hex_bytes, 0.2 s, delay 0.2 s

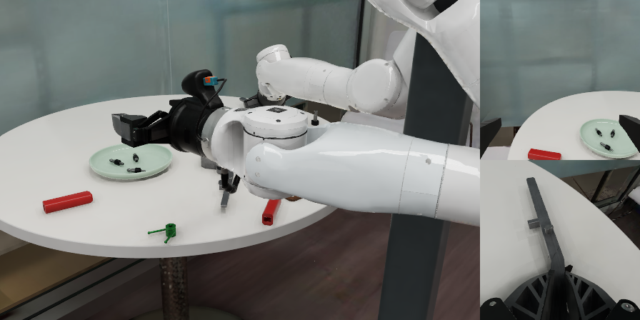R 77 442 1390, -5 64 77, 95 -20 23, 13. L -138 245 756, -72 2 69, 69 3 72, 108. Camera 465, 0 39 92, 100 0 0

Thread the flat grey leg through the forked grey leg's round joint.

75673D5BEA47830640FFF76A9227F56607298BBAF6
